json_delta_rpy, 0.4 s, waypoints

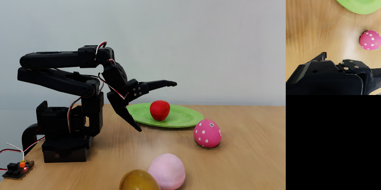R 136 -9 63, 44 -3 -90, 89 12 44, 103. Camera 109 -448 257, 5 95 -30, 100 -5 0

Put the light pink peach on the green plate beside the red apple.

{"arm": {"position": {"x": 22.4, "y": -41.0, "z": 15.5}, "rotation": {"roll": -13.7, "pitch": 12.1, "yaw": 25.7}, "grip": 0.75}}
